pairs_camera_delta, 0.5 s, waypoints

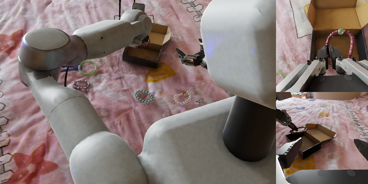R 184 -178 1143, -47 -55 69, 87 -41 26, 100. L -5 -197 1236, 1 5 100, 98 18 -1, 6. Camera 1021, -1 -54 -84

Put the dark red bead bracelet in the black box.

L: position x=+33 y=+9 z=+35 rotation rx=+0.6 ry=-0.8 rz=+0.5 grip=-6
